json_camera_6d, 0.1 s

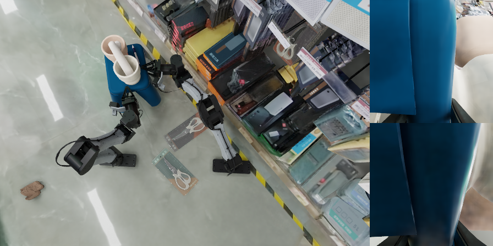R -207 -277 1180, -100 -2 3, -3 -27 -96, 35. L -285 -163 1150, -24 -93 27, -3 -27 -96, 35. Camera 1271, -3 -26 -97
{"right": {"position": [-0.207, -0.277, 1.180], "rotation": [-0.029, 0.963, -0.266, -0.026, -0.267, -0.963], "gripper": 0.035}, "left": {"position": [-0.285, -0.163, 1.150], "rotation": [-0.970, 0.239, -0.038, -0.029, -0.267, -0.963], "gripper": 0.035}}

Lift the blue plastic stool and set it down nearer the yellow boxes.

{"right": {"position": [-0.197, -0.274, 1.200], "rotation": [-0.004, 0.954, -0.299, -0.009, -0.299, -0.954], "gripper": 0.000}, "left": {"position": [-0.277, -0.156, 1.173], "rotation": [-0.979, 0.195, -0.064, 0.006, -0.285, -0.958], "gripper": 0.000}}
